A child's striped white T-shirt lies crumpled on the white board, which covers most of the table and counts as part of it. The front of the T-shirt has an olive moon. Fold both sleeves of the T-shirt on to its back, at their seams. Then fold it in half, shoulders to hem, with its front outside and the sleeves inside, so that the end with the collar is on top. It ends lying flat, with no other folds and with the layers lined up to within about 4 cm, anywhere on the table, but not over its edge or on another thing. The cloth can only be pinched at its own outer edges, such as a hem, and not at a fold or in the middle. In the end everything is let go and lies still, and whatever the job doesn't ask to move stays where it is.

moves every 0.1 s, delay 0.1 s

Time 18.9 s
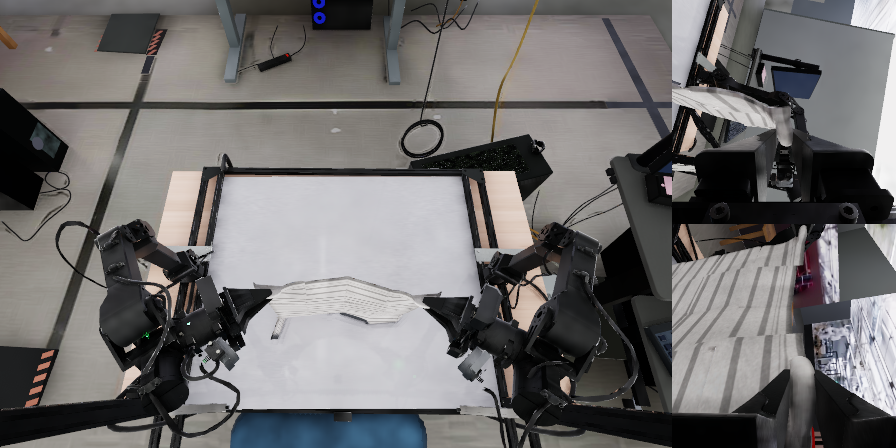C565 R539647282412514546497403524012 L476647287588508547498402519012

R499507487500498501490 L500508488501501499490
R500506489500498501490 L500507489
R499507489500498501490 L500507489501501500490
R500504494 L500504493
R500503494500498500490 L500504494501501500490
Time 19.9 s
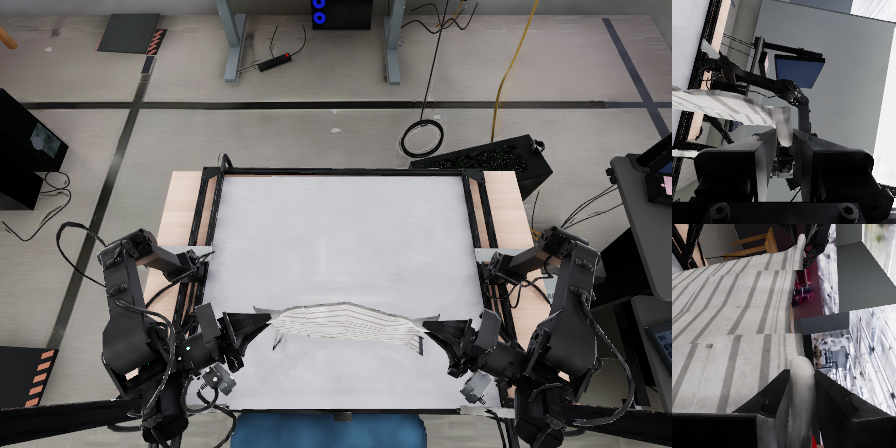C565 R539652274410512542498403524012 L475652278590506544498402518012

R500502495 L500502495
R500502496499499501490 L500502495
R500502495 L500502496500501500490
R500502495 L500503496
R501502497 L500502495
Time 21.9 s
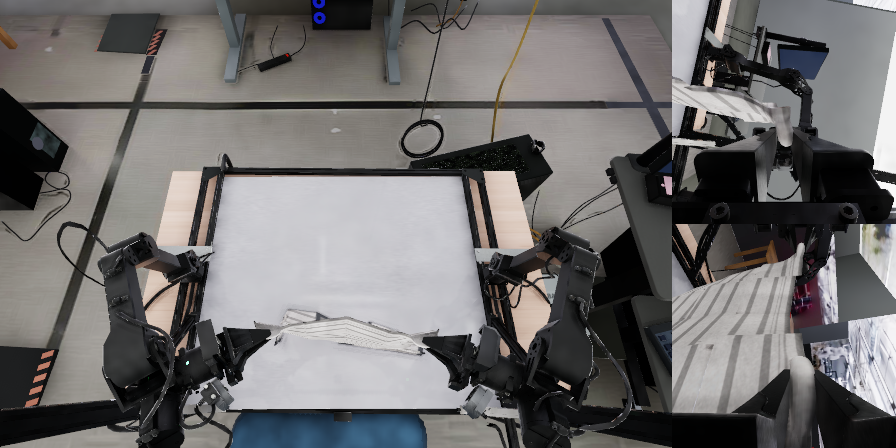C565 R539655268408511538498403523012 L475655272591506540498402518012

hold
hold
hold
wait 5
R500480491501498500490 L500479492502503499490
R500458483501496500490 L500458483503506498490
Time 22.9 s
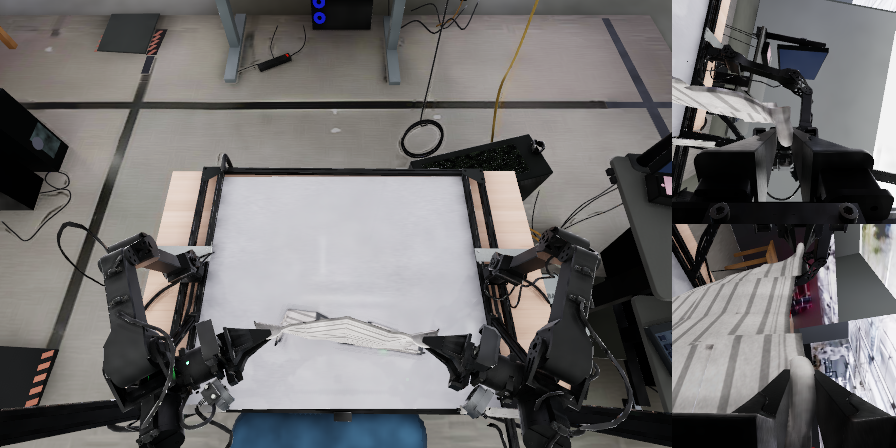C565 R539653267408511537498403524012 L476653271592505540498402518012

R500457488500497500490 L500456489502504499490
R500468498 L500467498
R500488506498502500490 L500487507498498501490
R500502510497503499490 L500501510496498501490
R499510512497503499490 L500508513495497500490
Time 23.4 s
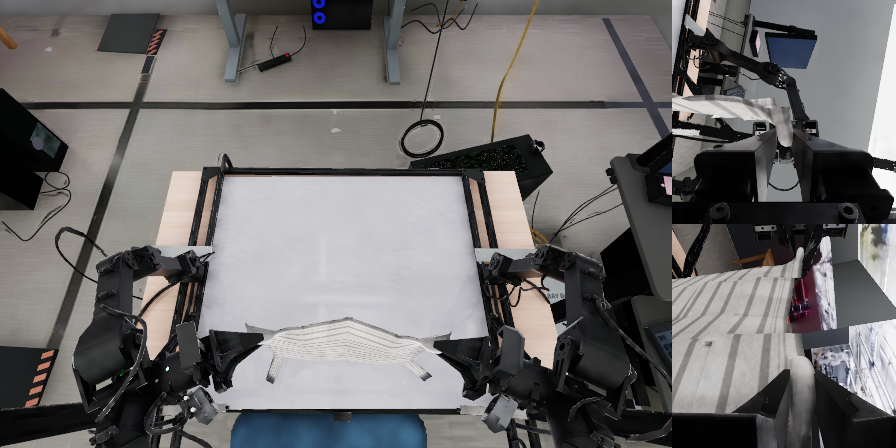C565 R539640266408512536498403526012 L476640270592505538498402517012

R500509512497503499490 L500509512495497500490
R501509512497503499490 L500508513495497501490
R501508513497503499490 L500508513495497501490
R500508512497502499490 L500508512496497501490
R500506507 L500505508497498501490
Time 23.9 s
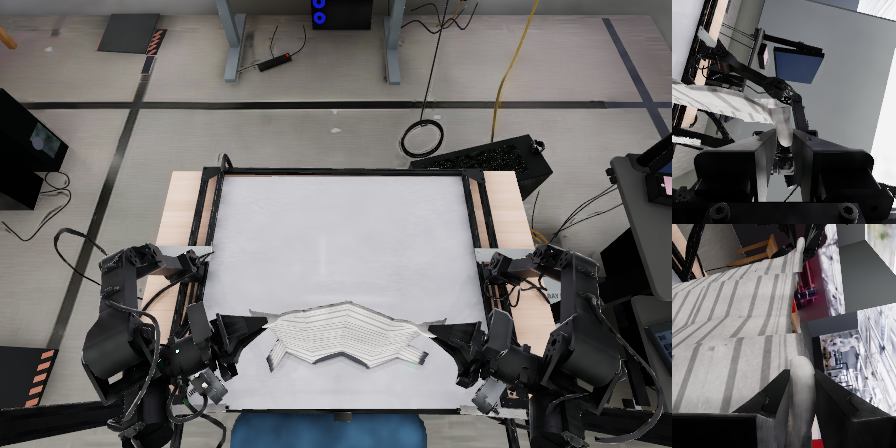C565 R539643272410515540498405530012 L476644276590508542498403524012

R500505508497501500490 L500504509497499501490
R500505511496502500490 L500504512495499500490
R500506514495502499490 L501506513495499500490
R500506514495502499490 L500506513495498501490
R500507513495502500490 L500506513495498501490
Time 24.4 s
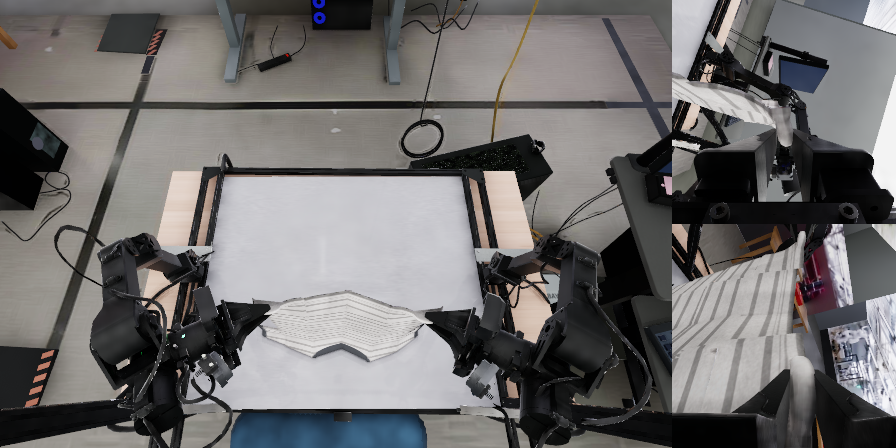C565 R539646278411519542497407537012 L476647282589512544498405531012

R500507513495502500490 L500506514494498501490
R500507513495501499490 L501506514494499500490
R500504509 L500504509496500500490
R500504509497501500490 L500505508496499500490
R500507511496501500490 L500506511495499501490
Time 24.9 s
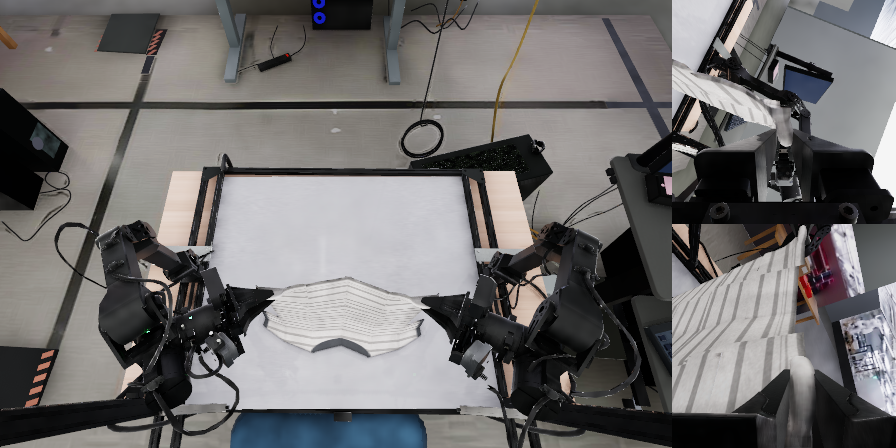C565 R539649284412523542498410544012 L476649288588516545498408538012

R500509513494501499490 L500507513493499501490
R500508512493501499490 L500507513494500501490
R500508512494501499490 L500508512494500501490
R500507510495501500490 L501507510494499500490
R500508509497501500490 L500508509496500500490
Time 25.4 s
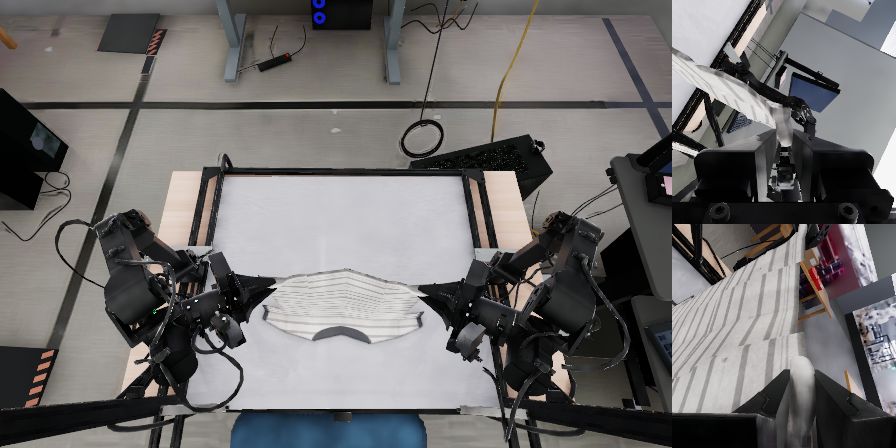C565 R539653291414528542498416554012 L476653295587523544499412548012

R500510510498500500490 L500510510
R500512510 L501511510
R500512509499500500490 L501511510499500500490
R500511509498500499490 L500510510498500500490
R500512509 L500511509
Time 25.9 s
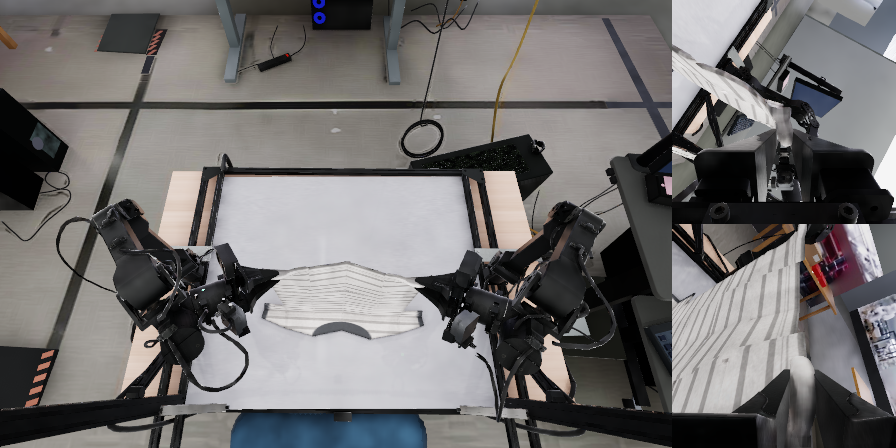C565 R539658296414530541498417556012 L476659300587524544498414550012

R500512510 L500511509498500500490
R500509508499500500490 L500509508
R500509508 L500509508
R500510509498500500490 L500510509498500500490
R500512509 L501511509
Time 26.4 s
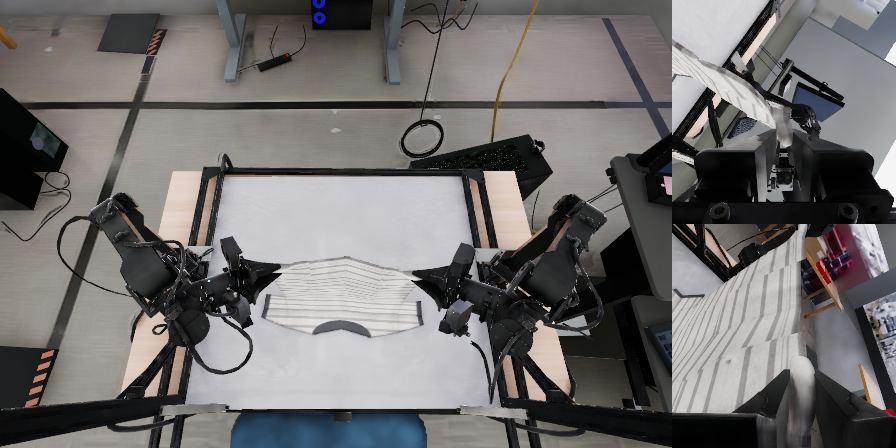C565 R539662300414531540498419558012 L476663305587525544498415552012

R500512510 L501511510
R500512510499500500490 L500511510498500500490
R500511510 L500511510
R500511510498500500490 L500511510
R499510507 L500509508498500500490
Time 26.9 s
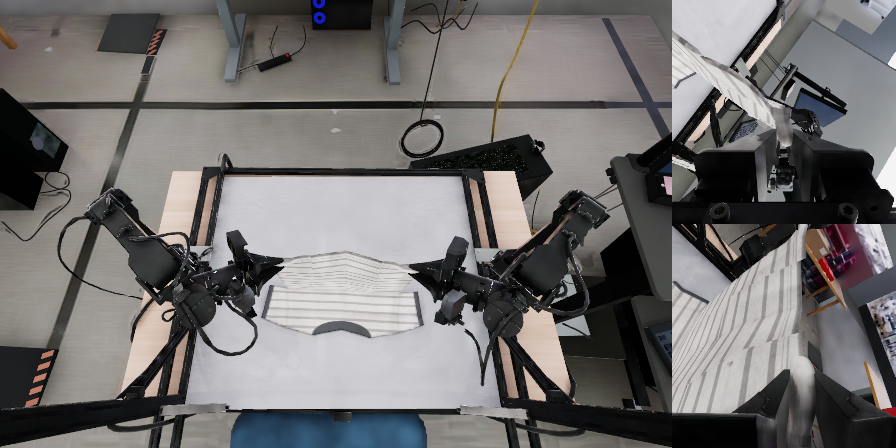C565 R539668306414532540498420560012 L476669310586526543498416555012

R500509507 L500509508
R500510509499500500490 L500509509
R500511510498500500490 L501511509498500500490
R500512509 L501511509
R500512509499500499490 L500511510
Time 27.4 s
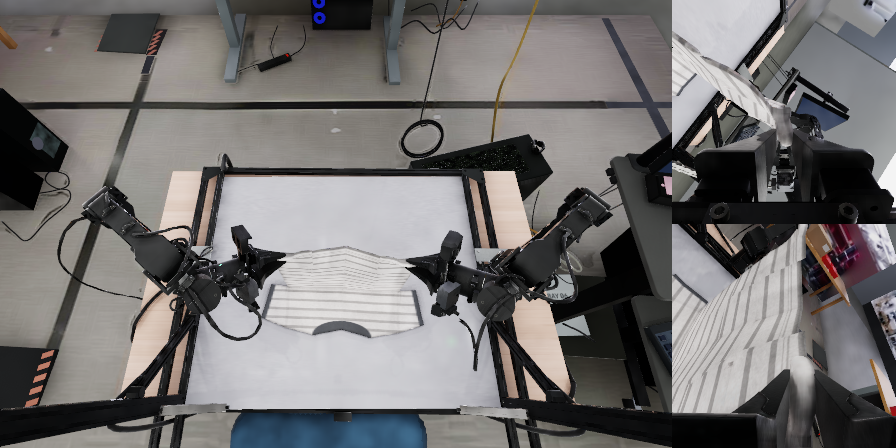C565 R539673310414533539498422562012 L476674314586528543498418557012

R500512510499500499490 L500511510498500500490
R500511510498501500490 L500511509
R500509507 L500509508
R500510508 L500509508499500500490
R500511509499499500490 L501510508498500500490
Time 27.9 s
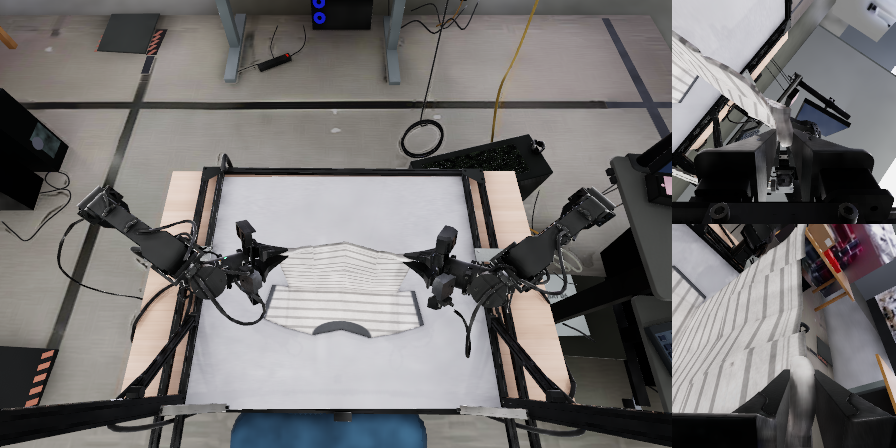C565 R539678315414534539499424565012 L476680320586529542499419558012

R499512509 L501511509
R500512508498500499490 L500511509498501500490
R500512509 L500511509
R500512509498500500490 L500511509498500500490
R500512510 L501511509
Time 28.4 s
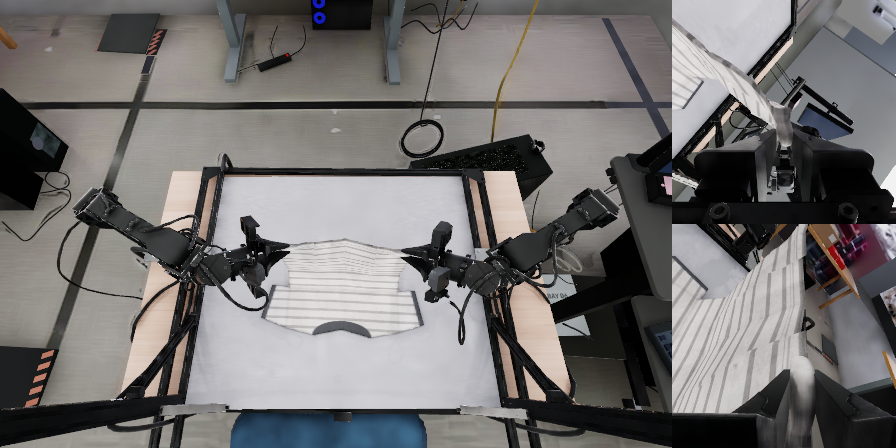C565 R539684320415536538498425567012 L476685324586530541499421561012

R500510507 L500509507498500500490
R500510507499500500490 L500509507
R500511508498500500490 L500510509498500500490
R500512510498500499490 L501511510
R500512510 L501511509498501500490
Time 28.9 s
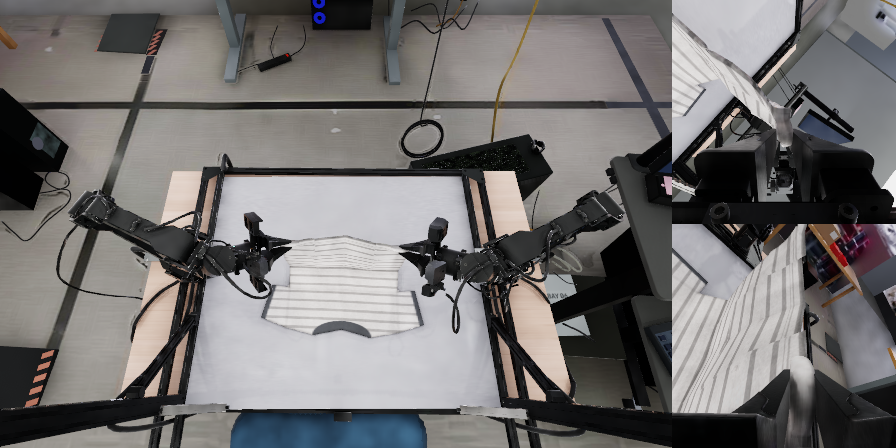C565 R539689324415537537499427569012 L476690329585532541499423563012

R500511510498500500490 L501511509
R500512509 L500511509498500500490
R500512509498500500490 L500511509
R500510507 L500508507498500500490
R500509508 L501509507
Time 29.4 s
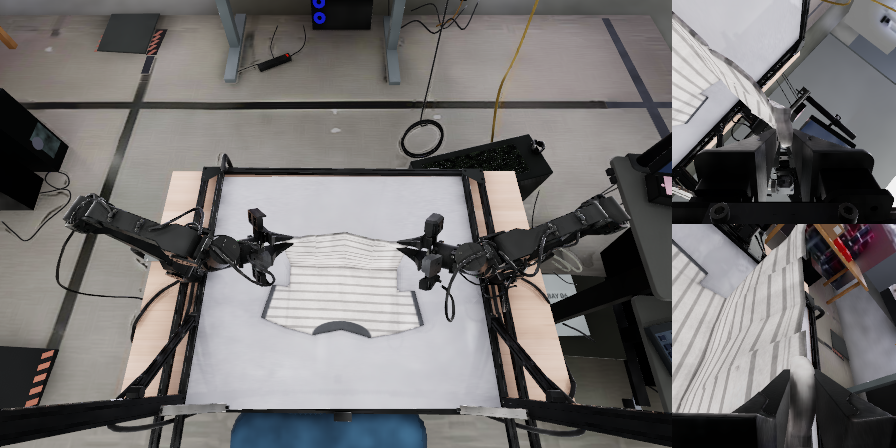C565 R539695329415538536499430571012 L476696333585533540499424565012

R500511508499499500490 L500510508498500499490
R499512509 L500512509
R499512509498500500490 L501512509498500500490
R500512510 L501511509
R500512509498500499490 L500511509498501500490
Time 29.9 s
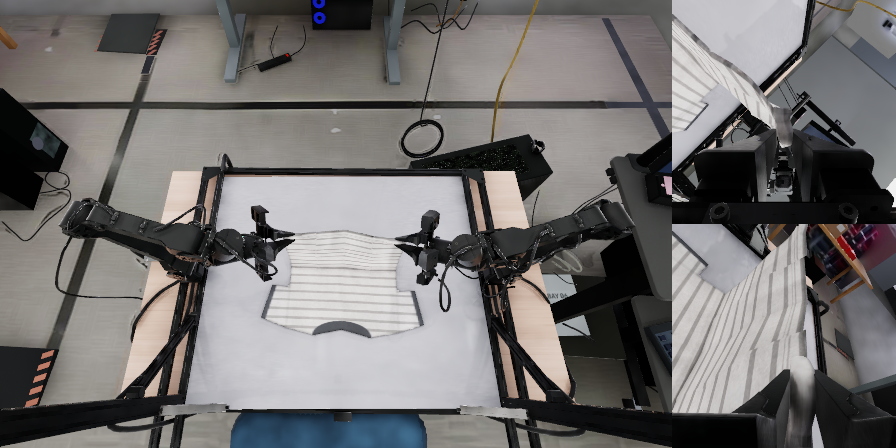C565 R539700334415539535499431573012 L476701338585534540498426568012

R500512509 L500511509498501500490
R500510507 L501508507
R500510508499500500490 L501509507498500500490
R500510509498500500490 L500510509
R500512509 L500511509498500500490
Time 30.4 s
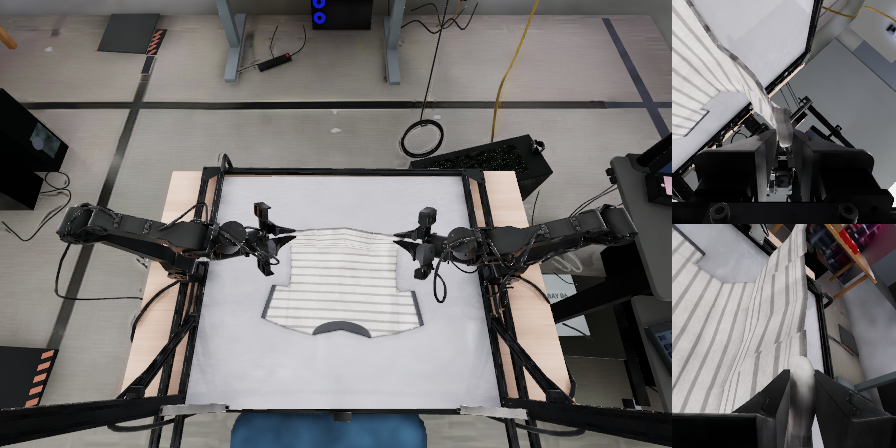C565 R539705339415540535499434575012 L476707342585535539498429570012

R500512509498499500490 L501512509
R500513509 L501511509498501500490
R500513509498500500490 L501511509
R500512509 L501511509498500500490
R500510508498500499490 L500509507
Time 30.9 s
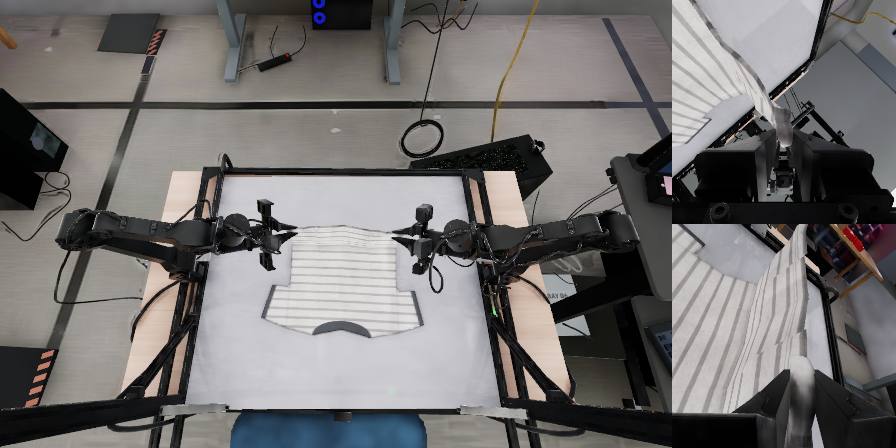C565 R539711343415541533499436577012 L477712347585537537498431572012

R500510508 L500509507498500500490
R500511509498500500490 L501510508
R500513509 L501511509498501500490
R499512509498499500490 L501511509
R500512509 L501511510498500500490
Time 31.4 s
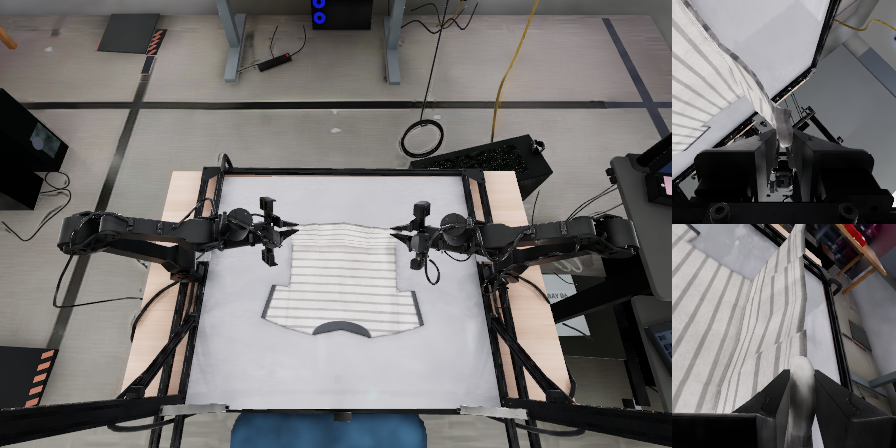C565 R539716349415542532499439579012 L477718352585538536498434575012

R500512509498500499490 L501511509
R500513509 L500512509498500500490
R500510508 L500509506
R500510508498500500490 L500509507498500500490
R500511508497500500490 L501510509497500500490
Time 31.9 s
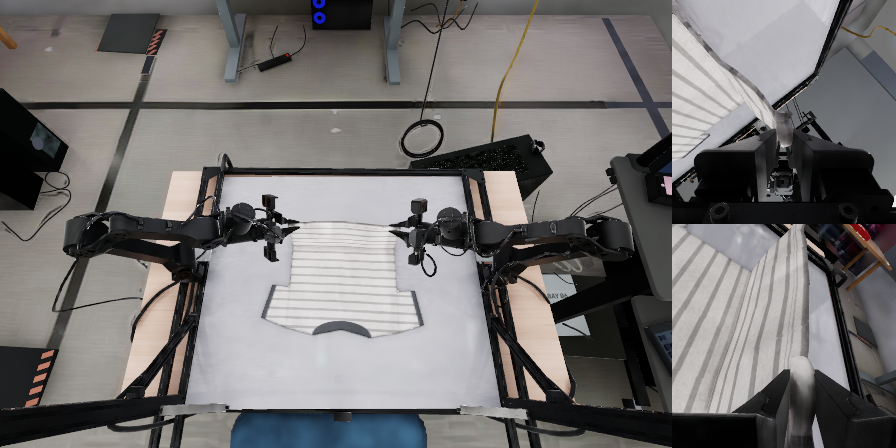C565 R539721353415543531499441581012 L477723356585539535498436576012

R500512510497500500490 L501511510496500500490
R500511510497499500490 L501510509497501500490
R500512510497499500490 L501511510497501500490
R500512510497500500490 L501511510497500500490
R500512509497500499490 L501511509497500500490
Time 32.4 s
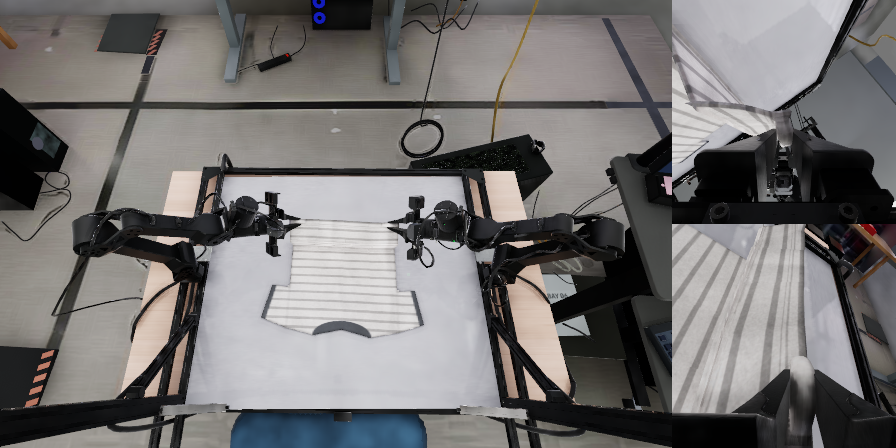C565 R539727358415545528499446584012 L477729362585541533498440580012

R500509507 L500509507
R500510508497500500490 L500508508497500500490
R500510510496500500490 L500509509496500500490
R500511511495500500490 L501509510495500500490
R500511510495500500490 L501510510495501500490
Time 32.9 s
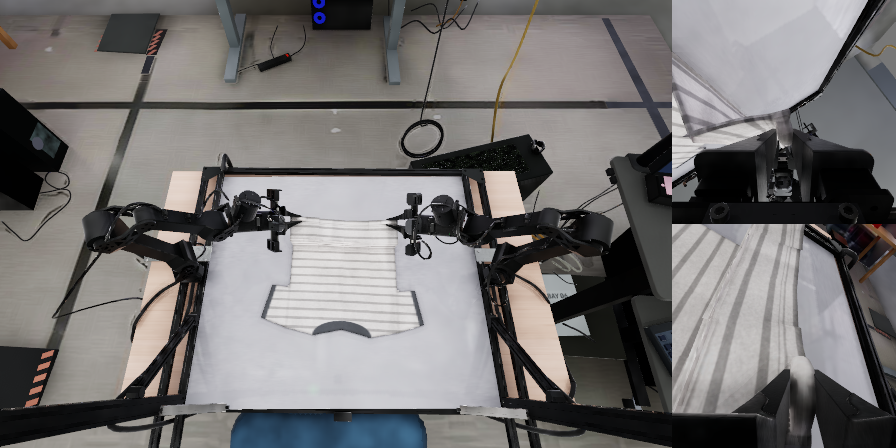C565 R539731362415546526499450587012 L477733366585543531498444583012

R500510510496500500490 L501509511495500500490
R500511511496500500490 L501510511496500500490
R499511511495500500490 L501510510496500500490
R499508508496500500490 L501507508496501500490
R500508508497500500490 L501507509496501500490
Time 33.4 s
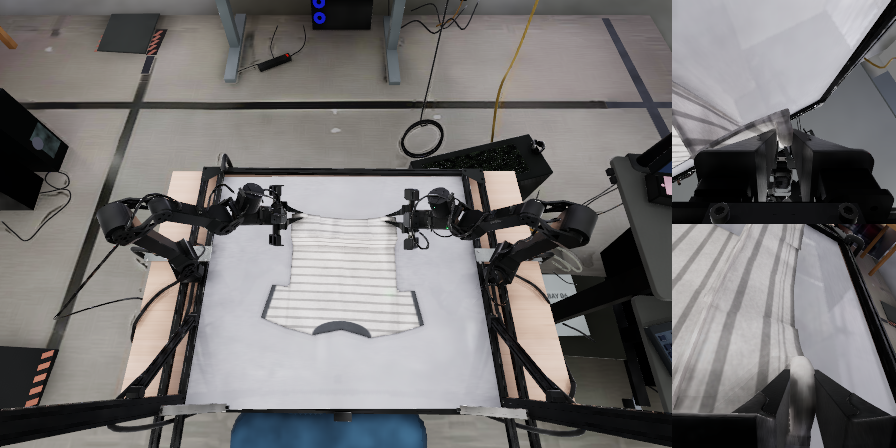C565 R539736368415548523500457590012 L477738371585545528497451587012

R500509510496499500490 L501508510496500500490
R500510511495499500490 L502509510496500500490
R499511510496500500490 L501510510496500500490
R500511510496500499490 L501510511496500500490
R500510511496500500490 L501509511496500500490
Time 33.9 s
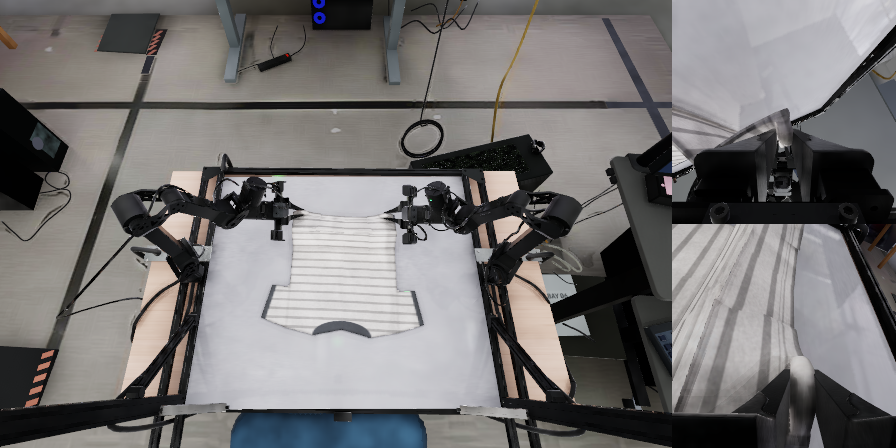C565 R539741373415550519500464593012 L477744376584548524497458591012

R500510511496500500490 L501508511496500500490
R500509508497500500490 L501507509496500500490
R499507507497500500490 L501507507497500500490
R499507507497500500490 L501506507497500500490
R500507507497500500490 L501506507
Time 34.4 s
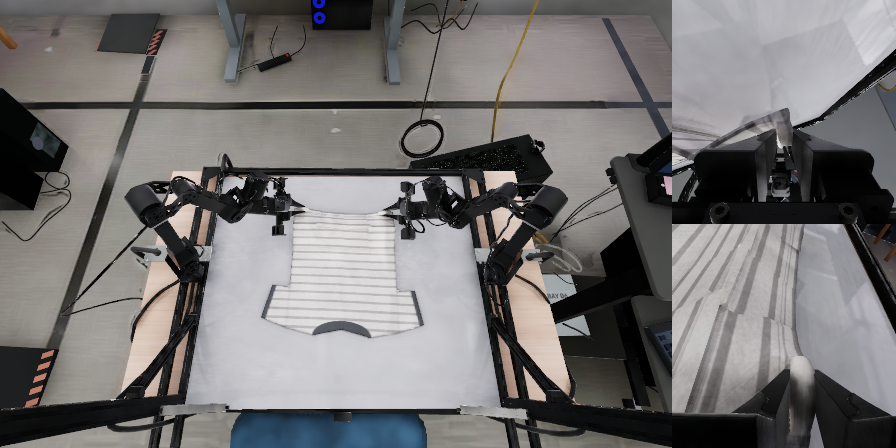C565 R539746378415551516500470595012 L477748380584549522497464593012

R500507506497500499490 L501505507498501500490
R500506506 L501505506498501500490
R499505505498499500490 L501504505497500500490
R500505504 L501504504
R500504504498500500490 L501503504
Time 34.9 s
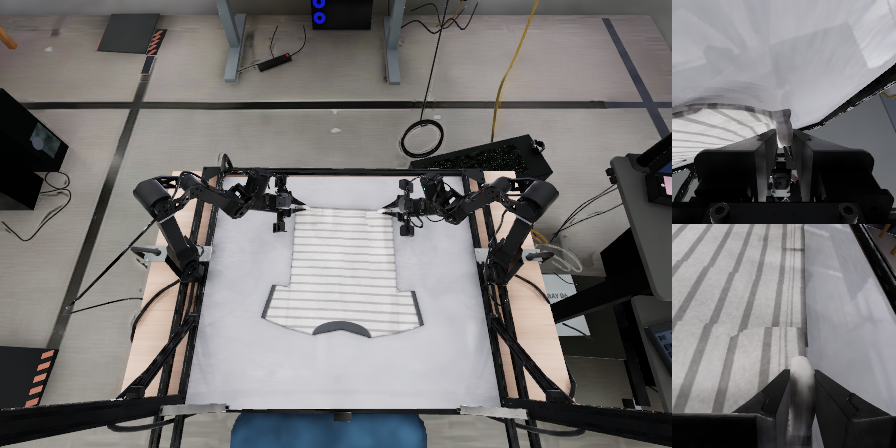C565 R539748380415551514500474597012 L477751383584550520497468595012

R500504504 L500503504498500500490
R499503503498500500490 L500503503
R500504503 L501503503
R500504503 L501503503499500500490
R500504502498500500490 L501502503498500499490
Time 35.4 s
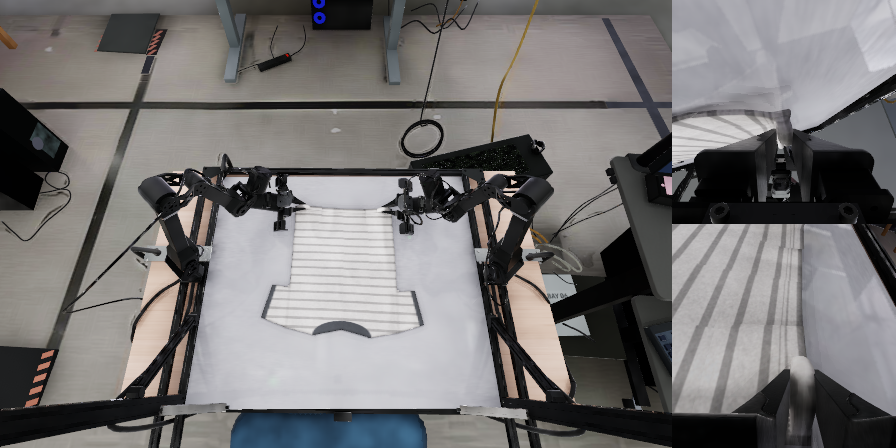C565 R539750382415552513500476597012 L477752385584551519497470595012

R500503502 L501502502
R500503503 L500503503
R500503503498500500490 L501502503499501500490
R500503503 L500502503
R500504502 L501502503498500500490
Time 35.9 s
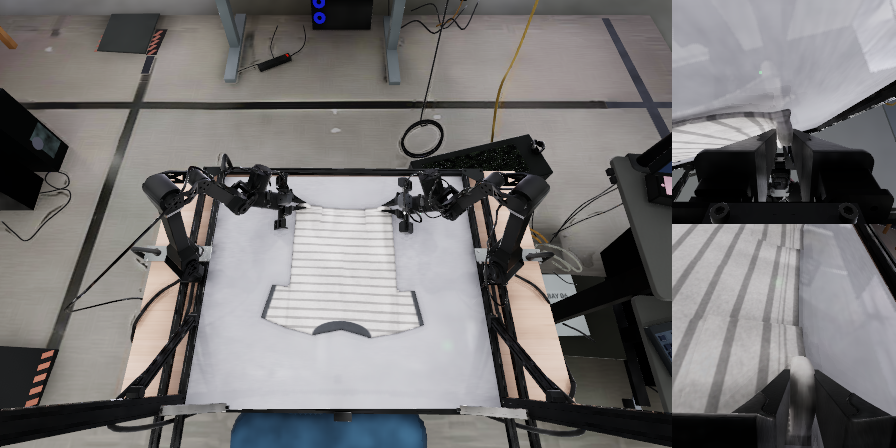C565 R539751384415552512501478598012 L477754387584551518497472596012

R499504502499500499490 L501502503
R500503502 L501501502
hold
hold
hold
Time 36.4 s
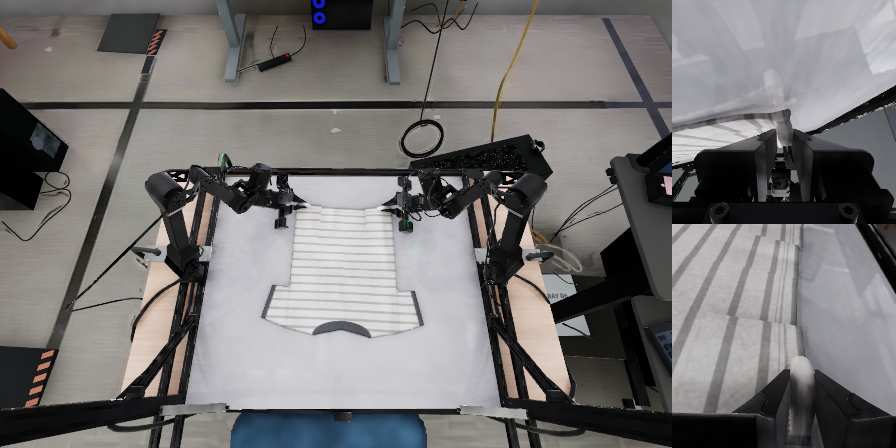C565 R539752385416552512501479598012 L478754387584551517497473596012

hold
R500500500499499500514 L500500500500501500514
R500501500499499500506 L500500500500500500506
R500500500
hold
hold
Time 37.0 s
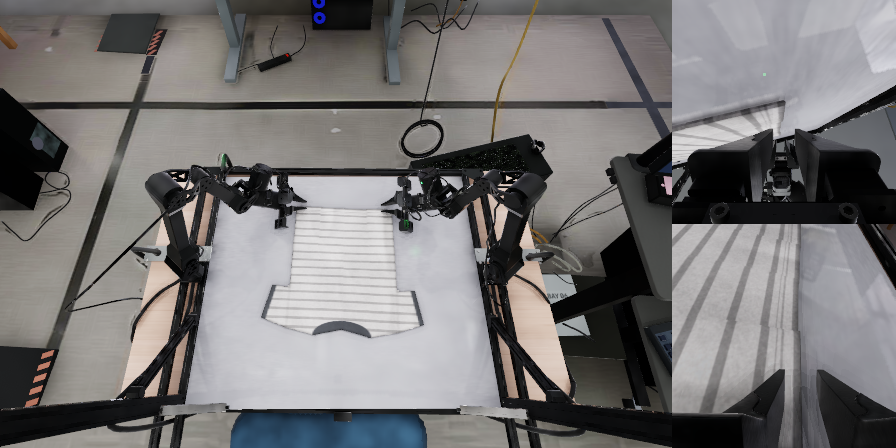C565 R539752385416552511500480598018 L478754387584551517497473596018

hold
hold
R500498501500499500513 L500498500500501501513
R499495500501498499513 L500496500500503501513
R501486493501491496508 L498485494501509503509
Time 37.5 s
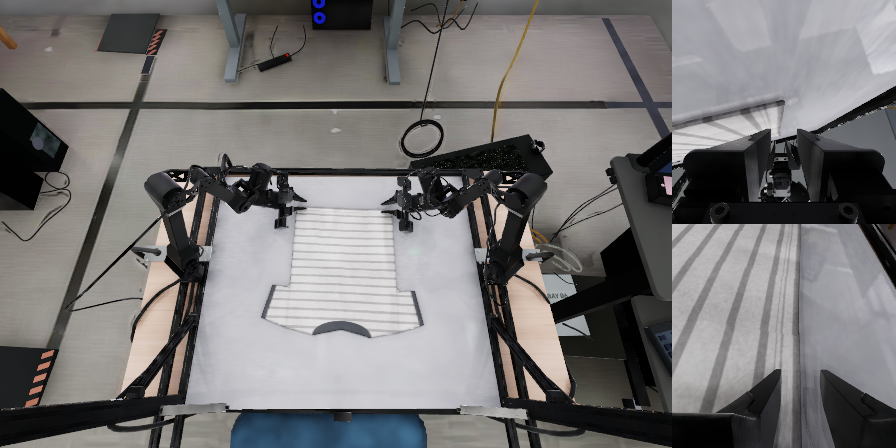C565 R539752385416553510499480598025 L478754387584552516498473596025

R503477487502485494500 L496476488502516506500
R505483484502485494500 L495483485502515506500
R504493484502488496500 L495494484501512505500
R504498485501489496500 L496498486502510503500
R503499488501492497500 L496498489501509503500
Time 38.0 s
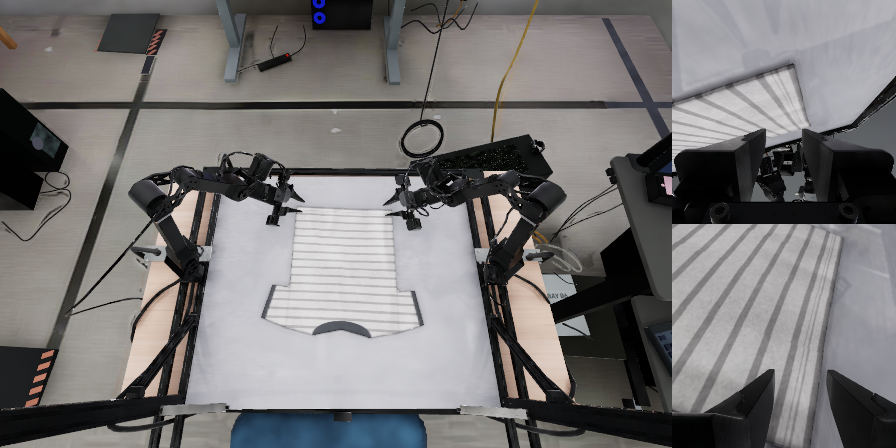C565 R540746379420559494477479595030 L476748381581558500520472594030

R503500488501493497500 L496499489501508502500
R503500487501493497500 L496500488501507503500
R504500486501492497500 L496500486501508503500
R504500485501492498500 L496499486502508503500
R504500486501493498500 L496499488502507502500
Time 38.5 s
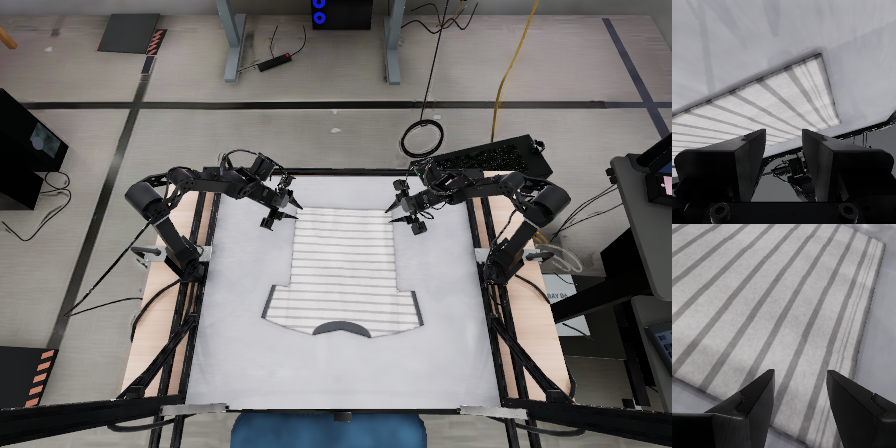C565 R542745372424564484463479591030 L474748374577562489535473590030

R504500486501494497500 L496500487501507502500
R504501486501493497500 L495501487501507503500
R504501485501493497500 L496500486501507503500
R504500485501493497500 L496499486501507502500
R504500485501493497500 L495500486501507502500
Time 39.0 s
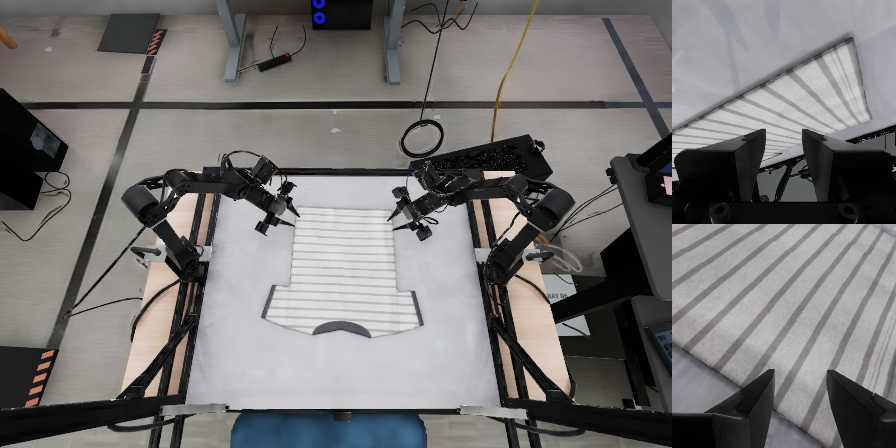C565 R544745364430568476451480585030 L472748367572566480548473584030

R505501486501493497500 L495500487501508503500
R505501486501492497500 L495501486501508503500
R504500485501492497500 L496500486501508503500
R504500486501493498500 L496500486502507502500
R504501486501493498500 L495500486502507502500
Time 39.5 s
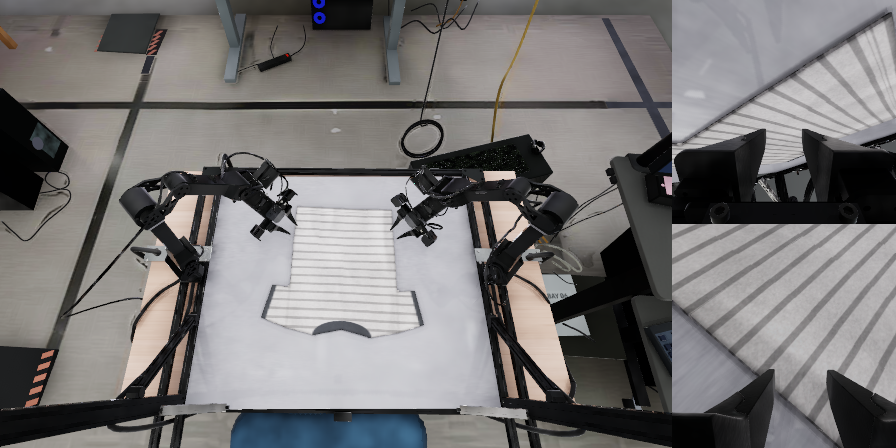C565 R546746357437571469440481578030 L470748360566569472559475577030

R504501485501493497505 L495501486501507503505
R504500485501493497505 L495501487501508503505
R505500486501493497500 L495500486501508503500
R505500486501492497500 L495500486501507503500
R504500486501493497500 L496501486501507503500
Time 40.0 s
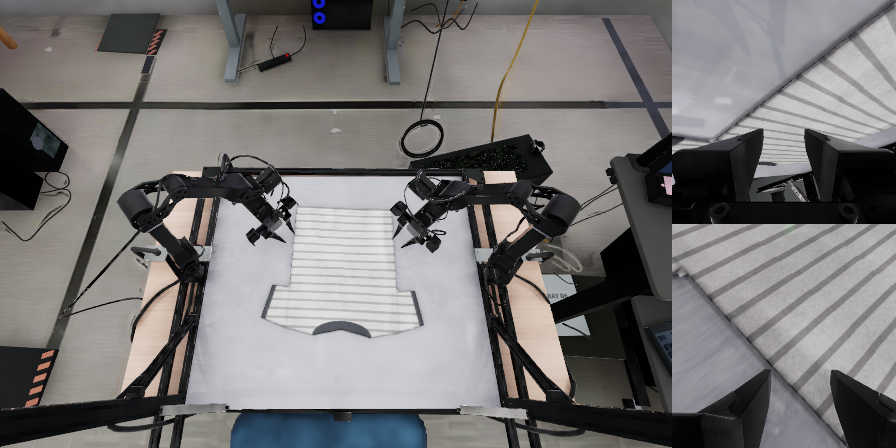C565 R548746350445574462430483570034 L467748353559573464570477568035

R504500486501493497500 L496500487502507502500
R504501486501493498500 L495500486502508502500
R504501486501493498500 L495501486501508503500
R504500485501493497500 L495501486501508503500
R505500485501493497500 L496500487501507503500
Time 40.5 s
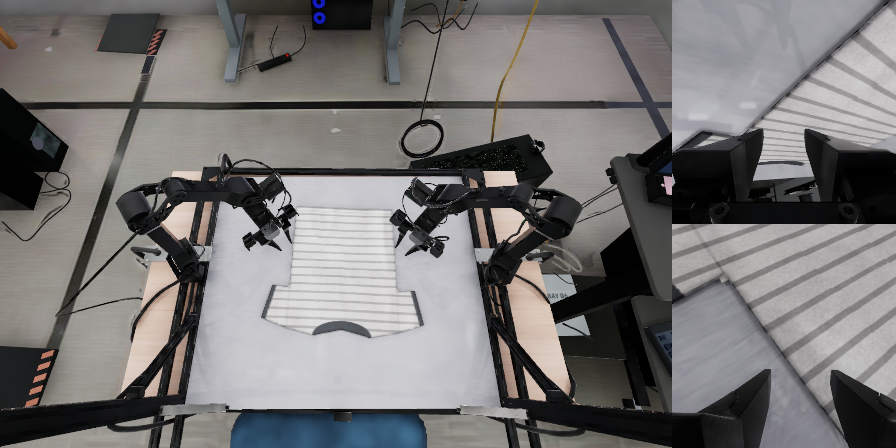C565 R550746342454578456421486559034 L465748345549576458580480557035

R505501486501493497500 L495500487501507503500
R505501486501493497500 L495500487501507502500
R504500485501492497500 L495501486502508502500
R504500486501492497500 L495501486502508503500
R504500486501493498500 L495500486501507503500
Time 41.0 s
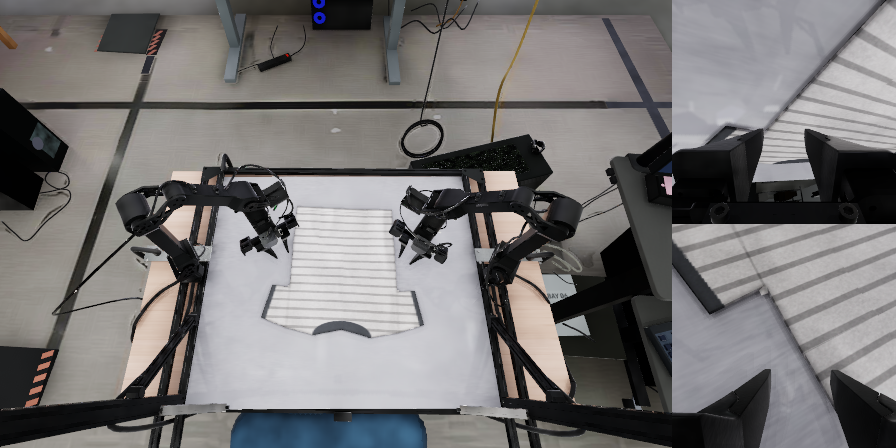C565 R553746334464580452413490548034 L462749337539579454588483545035

R505501486501493497500 L496500487501507502500
R505501485501493497500 L496500487501507502500
R504500486501493497500 L496500487501508503500
R505501486501493497500 L495500487501508503500
R504501486501493497500 L495500487502507502500
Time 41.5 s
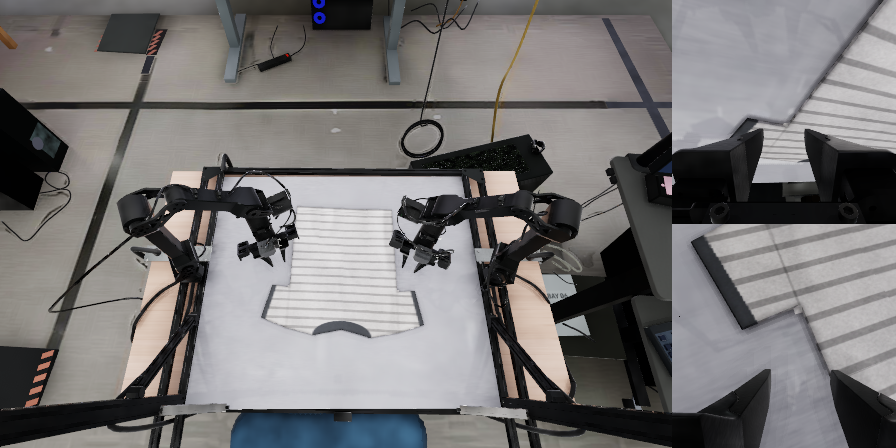C565 R555747328473582450408493538034 L460749331531581450593486535035

R504501486501493497500 L495501487502507502500
R504500486501493497500 L495500487501507503500
R505500486501493497500 L496500486501508503500
R505501486501493498500 L496500486501508503500
R505501486501493498500 L495501487501507502500
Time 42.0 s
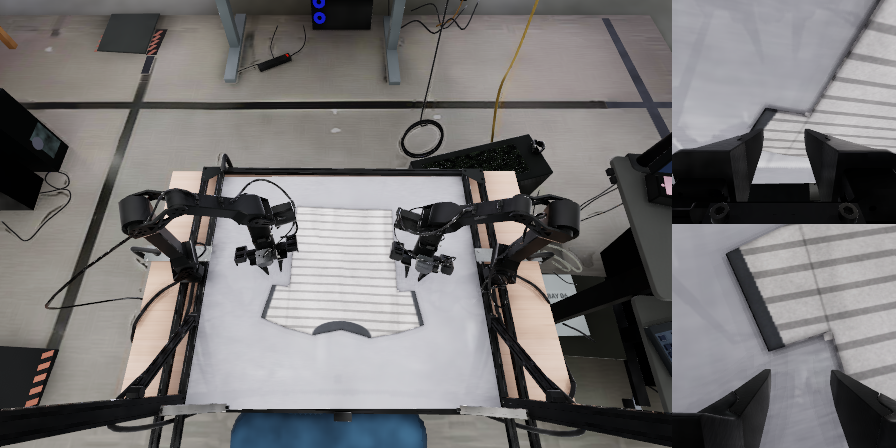C565 R557747320484585449403497525034 L457749323519584448597491520035

R505501485501493497505 L495501487501507502500
R504500486501492497505 L495501486501508503500
R504501486501493497500 L496500487501508503500
R504501488501494497500 L496500488501507502500
R504501488500494497500 L496501489501506502500
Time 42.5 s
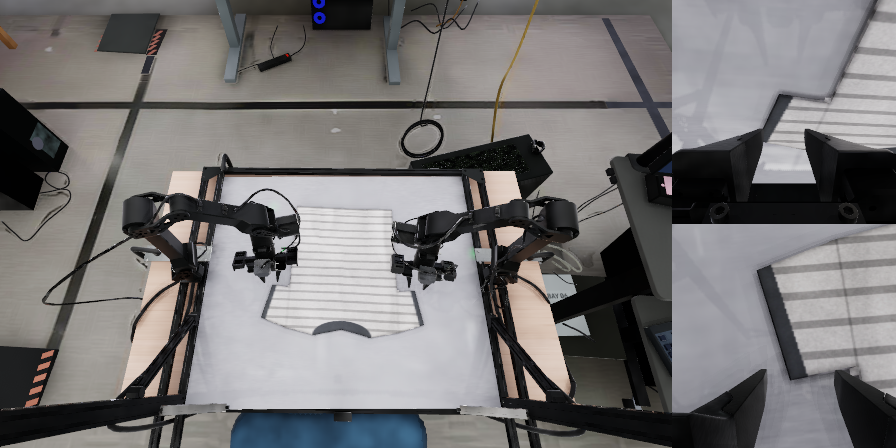C565 R559747313495586449401501512039 L455749317508585448600495508035

R503500492500496498500 L497501493501504502500
R503501492501495498500 L497501493501505502505
R503501492501494498500 L498500493501506502505
R502500492501494498500 L497500492501506502500
R502500493500495498500 L497501493501505502500
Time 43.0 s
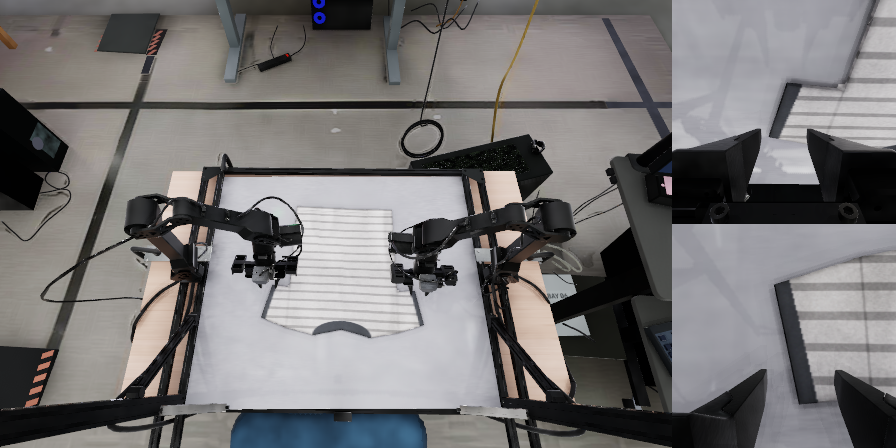C565 R560747309502586450400504504039 L453750313502586448600498500039

R502501494500495498500 L498501494501505502500
R502501495501496498500 L499501495501505501500
R502500495501497498500 L498500495500504501500
R501500495500497499500 L499500496500503501500
R501502496500497499500 L499502497500503501500
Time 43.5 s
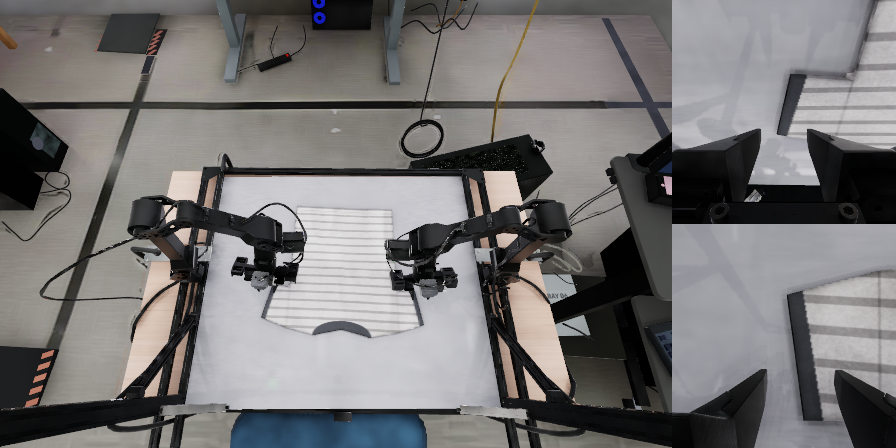C565 R561748306508587451400507497039 L452750310495586449600501492039

R501502497500497499500 L499502497501503501500
R502503497500496498500 L499503497501504502500
R501503497501496498500 L500502497501504501500
R501503497501496498500 L500503498500503501500
R501502497501497499500 L499503498500503501500
